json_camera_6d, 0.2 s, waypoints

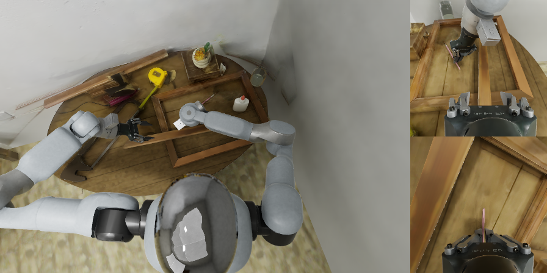R -63 -133 1298, -3 -17 99, -61 -78 -15, 6. L -236 -23 1118, 67 4 74, 25 93 -28, 61. Camera 1224, 1 -29 -96
{"right": {"position": [-0.063, -0.133, 1.298], "rotation": [-0.795, 0.602, 0.075, -0.605, -0.781, -0.153], "gripper": 0.006}, "left": {"position": [-0.236, -0.023, 1.118], "rotation": [0.700, -0.370, -0.610, 0.248, 0.928, -0.278], "gripper": 0.061}}

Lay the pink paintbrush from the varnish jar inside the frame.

{"right": {"position": [-0.062, -0.132, 1.287], "rotation": [-0.794, 0.603, 0.075, -0.607, -0.780, -0.152], "gripper": 0.024}, "left": {"position": [-0.236, -0.023, 1.118], "rotation": [0.701, -0.370, -0.610, 0.247, 0.928, -0.279], "gripper": 0.062}}
